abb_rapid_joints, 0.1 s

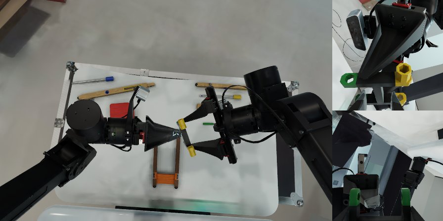R joints 20 100 81 -57 -59 81, 290 -43 263, -20 85 -49, -85 -40 -34, 57. L joints -28 91 44 35 58 -57, 286 -11 272, 5 -99 -10, -33 -12 94, 24. Camera 226 3 759, 22 1 -98, 7 -100 0
T_ROB_R: MoveAbsJ [19.8,99.5,81.3,-56.6,-59.4,81.5], vmax, fine, tool0;
T_ROB_R: g_MoveTo 56.9;
T_ROB_L: MoveAbsJ [-28.2,91.2,44.2,34.7,57.8,-57.1], vmax, fine, tool0;
T_ROB_L: g_MoveTo 23.9;

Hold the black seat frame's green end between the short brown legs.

T_ROB_R: g_MoveTo 16.3;
T_ROB_L: MoveAbsJ [-29.4,92.0,44.8,35.6,55.9,-58.3], vmax, fine, tool0;
T_ROB_L: g_MoveTo 23.8;
